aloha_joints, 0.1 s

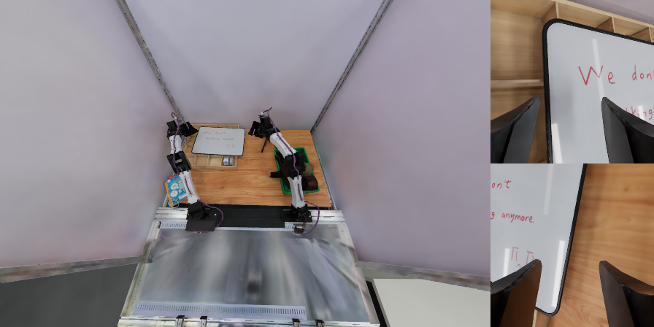R joints 23 133 125 -27 -9 31, 564 -23 167, 68 45 -57, 15 -86 -49, 57. L joints 24 154 145 -26 43 -10, 643 457 107, 82 -38 -42, -12 -84 53, 56. Camera -166 13 953, 51 2 -86, 2 -100 -1
[0.413, 2.687, 2.531, -0.453, 0.748, -0.169, 0.63, 0.395, 2.321, 2.177, -0.477, -0.160, 0.537, 0.64]

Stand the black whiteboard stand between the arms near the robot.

[0.412, 2.602, 2.491, -0.538, 0.719, -0.361, 0.63, 0.311, 2.233, 2.108, -0.564, -0.167, 0.361, 0.64]
